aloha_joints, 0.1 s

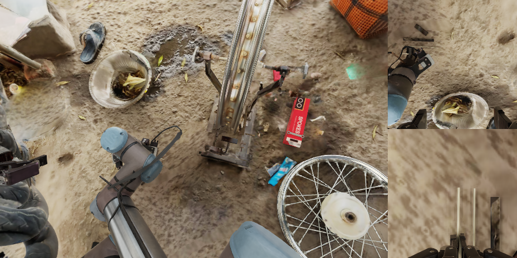R joints -30 -124 -89 -58 90 -27, 450 205 33, -1 -1 -100, -100 5 1, 5. L joints -44 -53 -110 -86 72 42, 366 367 421, 47 3 -88, -2 100 2, 87. Camera 364 -80 845, 28 11 -95, 15 -99 -8
[-0.765, -0.924, -1.912, -1.507, 1.252, 0.738, 0.99, -0.529, -2.162, -1.554, -1.013, 1.570, -0.463, 0.06]

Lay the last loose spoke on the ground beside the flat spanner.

[-0.765, -0.924, -1.912, -1.507, 1.252, 0.738, 0.99, -0.529, -2.169, -1.558, -1.002, 1.570, -0.465, 0.00]
